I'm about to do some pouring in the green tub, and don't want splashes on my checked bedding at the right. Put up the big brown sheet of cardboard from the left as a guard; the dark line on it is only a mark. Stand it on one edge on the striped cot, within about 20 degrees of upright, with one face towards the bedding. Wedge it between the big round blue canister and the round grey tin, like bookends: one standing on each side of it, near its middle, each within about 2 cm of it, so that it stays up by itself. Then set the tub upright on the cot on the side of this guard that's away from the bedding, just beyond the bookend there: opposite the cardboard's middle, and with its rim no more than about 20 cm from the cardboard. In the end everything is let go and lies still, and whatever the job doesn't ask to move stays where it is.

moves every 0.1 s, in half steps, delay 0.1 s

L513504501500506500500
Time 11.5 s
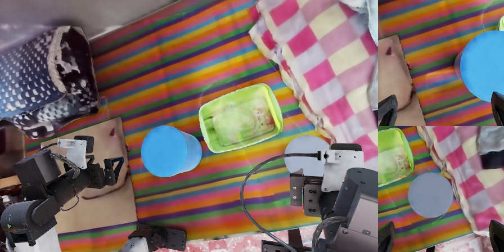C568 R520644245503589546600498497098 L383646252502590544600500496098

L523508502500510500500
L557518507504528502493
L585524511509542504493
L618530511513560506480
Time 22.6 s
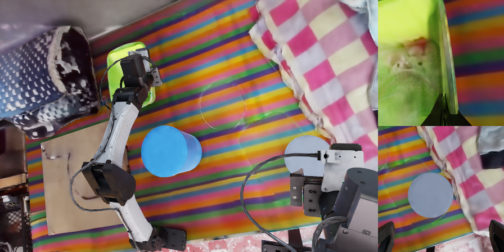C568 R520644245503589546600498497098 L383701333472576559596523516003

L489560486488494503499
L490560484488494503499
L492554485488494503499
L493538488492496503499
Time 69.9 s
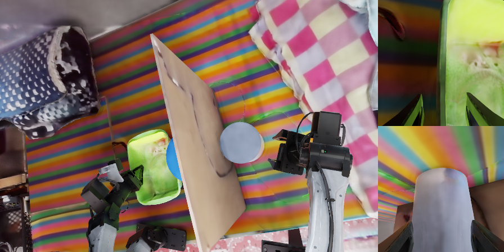C568 R492692259440579513476498403061 L369707242502579562593476527045

hold
L499486497
L495472496
L485430495
L469388501512502508500
L465352504517504510500
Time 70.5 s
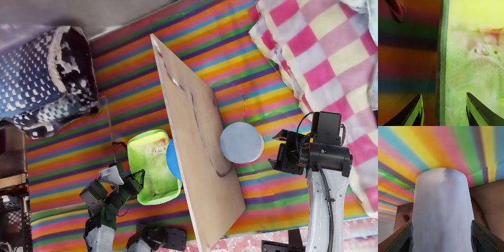C568 R492692259440579513476498403061 L370703237504583556592474531045

L471340500518506509500
L482342496518508509500
L490348493517508510500
L497382496515508509500
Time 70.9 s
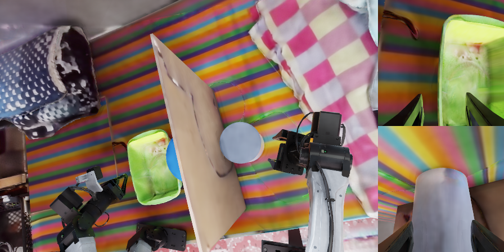C568 R492692259440579513476498403061 L367682234504582556591474531045

L497408501515506509500
L500444504513506506500
L499462506513504506500
L499470506512504503500
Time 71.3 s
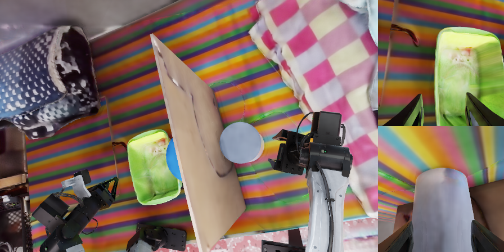C568 R492692259440579513476498403061 L366674233503581558592475529045

L499472506510504502500
L501474507510504502500
L501472507509504504500
L499478506507502503500
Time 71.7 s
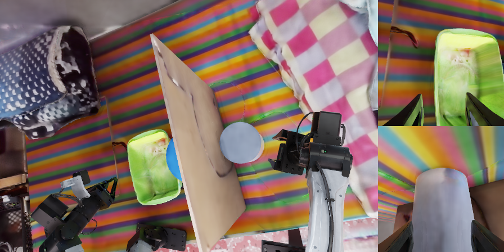C568 R492692259440579513476498403061 L366672234504580560593475527045

L501486503505500503500
L500492500
hold
hold
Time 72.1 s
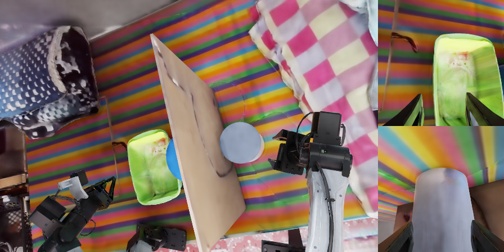C568 R492692259440579513476498403061 L366670234503578562593475527045

hold
hold
hold
hold
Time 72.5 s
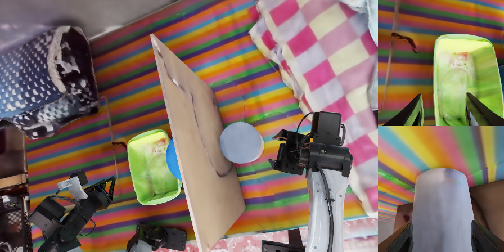C568 R492692259440579513476498403061 L366670234503578562593475527045

hold
hold
hold
hold
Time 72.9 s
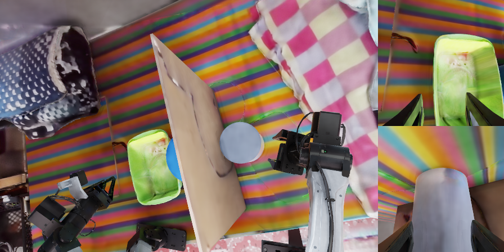C568 R492692259440579513476498403061 L366670234503578562593475527045

hold
hold
hold
hold
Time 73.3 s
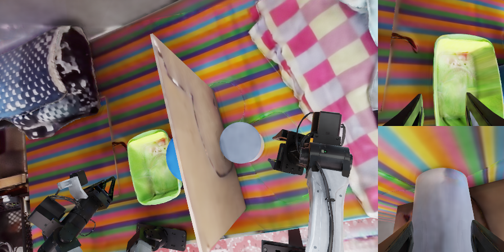C568 R492692259440579513476498403061 L366670234503578562593475527045

done
